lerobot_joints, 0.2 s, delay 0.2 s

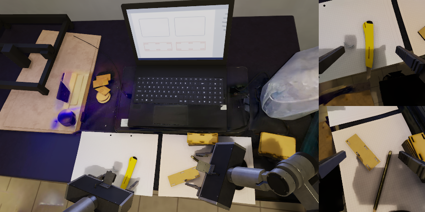R joints 158 -96 -145 -40 71 67 -43, 498 49 57, 14 57 -81, 97 -24 0, 92. L joints -91 -105 114 -122 18 100 -3, 441 273 60, 46 -10 -88, -20 -98 1, 92. Camera 378 28 809, 39 20 -90, 14 -98 -15
{"right_j1.pos": 157.8, "right_j2.pos": -95.6, "right_j3.pos": -145.2, "right_j4.pos": -40.0, "right_j5.pos": 71.4, "right_j6.pos": 66.6, "right_j7.pos": -43.0, "right_grip.pos": 100, "left_j1.pos": -91.2, "left_j2.pos": -105.3, "left_j3.pos": 114.2, "left_j4.pos": -121.6, "left_j5.pos": 18.2, "left_j6.pos": 100.0, "left_j7.pos": -2.9, "left_grip.pos": 100}

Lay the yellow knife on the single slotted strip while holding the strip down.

{"right_j1.pos": 156.2, "right_j2.pos": -96.2, "right_j3.pos": -142.8, "right_j4.pos": -38.8, "right_j5.pos": 69.0, "right_j6.pos": 66.3, "right_j7.pos": -44.8, "right_grip.pos": 29, "left_j1.pos": -90.4, "left_j2.pos": -104.8, "left_j3.pos": 113.6, "left_j4.pos": -120.6, "left_j5.pos": 17.9, "left_j6.pos": 97.8, "left_j7.pos": -2.9, "left_grip.pos": 42}
